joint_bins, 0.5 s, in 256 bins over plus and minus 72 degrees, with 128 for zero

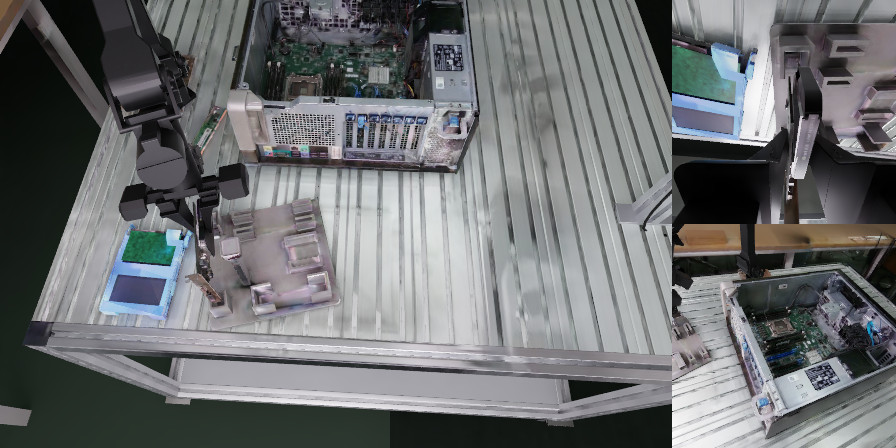R joints -28 93 64 -38 0 -171, 329 -179 99, 35 -19 -92, 59 80 6, 13. Camera 710 -277 749, -31 34 -89, 74 67 0

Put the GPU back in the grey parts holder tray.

128 129 126 131 128 128 0
